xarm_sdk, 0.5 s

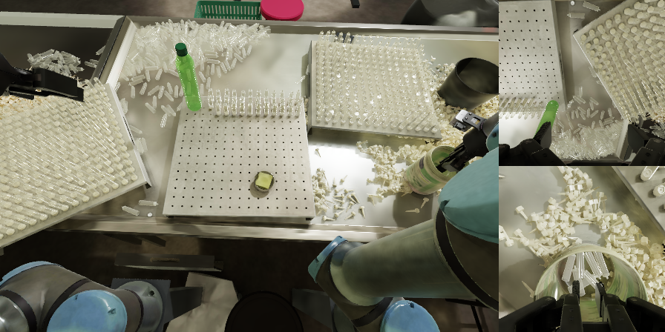R 407 -566 120, -1 0 -100, 72 -70 0, 21. L 380 357 411, 48 -2 -88, 1 100 -2, 87. Camera 86 2 747, 43 1 -90, 3 -100 1
right.set_servo_cartesian([407.1, -566.2, 120.3, -179.8, 0.2, 45.7])
right.set_gripper_position(201)
left.set_servo_cartesian([380.0, 357.0, 410.9, -179.0, 28.5, 179.7])
left.set_gripper_position(849)

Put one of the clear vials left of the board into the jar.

right.set_servo_cartesian([403.9, -543.0, 224.9, -179.2, -0.7, 46.1])
right.set_gripper_position(214)
left.set_gripper_position(850)
